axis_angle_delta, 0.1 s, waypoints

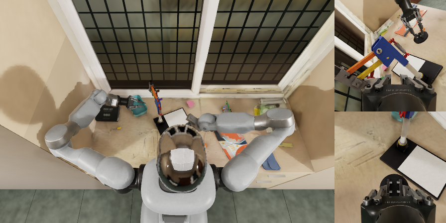R 390 -44 116, 22 44 -87, 89 -46 -1, 36. L 528 203 240, 15 -85 -50, -76 23 -61, 22. Camera -151 26 1309, 50 2 -86, 0 -100 -2

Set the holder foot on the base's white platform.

right position: 4.5 0.3 1.4; rotation: -0.20 -0.85 0.49 0.8; gripper: 0.0
left position: 0.0 0.0 0.0; rotation: 0.27 0.34 -0.90 0.1; gripper: 2.2
